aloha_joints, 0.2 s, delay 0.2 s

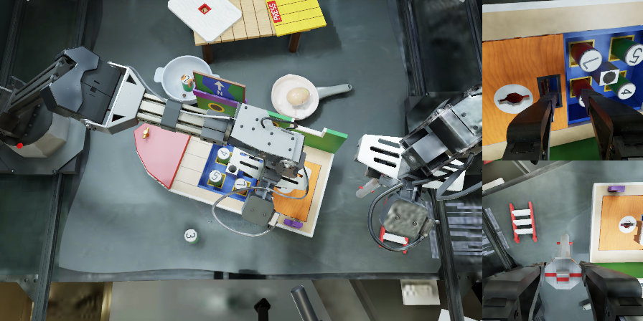R joints 32 -14 19 0 84 -38, -154 -231 218, -1 0 -100, 33 94 -1, 38. L joints -13 45 -37 1 93 93, -108 -26 73, 6 18 -98, 30 93 19, 24. Camera -313 20 825, 30 -1 -95, 0 -100 1
[-0.230, 0.791, -0.649, 0.015, 1.623, 1.625, 0.39, 0.552, -0.239, 0.328, 0.008, 1.460, -0.663, 0.60]

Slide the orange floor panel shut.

[-0.230, 0.743, -0.556, 0.015, 1.578, 1.619, 0.40, 0.552, -0.239, 0.328, 0.008, 1.460, -0.663, 0.42]
